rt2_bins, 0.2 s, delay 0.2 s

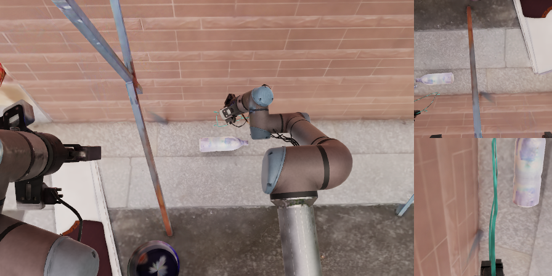R 871 4 462, 34 44 -83, -92 -2 -39, 5. L 376 361 1038, 48 -1 -88, 1 100 -1, 88. Camera 82 73 1631, 49 0 -87, 1 -100 0

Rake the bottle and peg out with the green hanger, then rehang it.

0 129 128 126 128 129 128 255 128 128 128 128 128 128 0
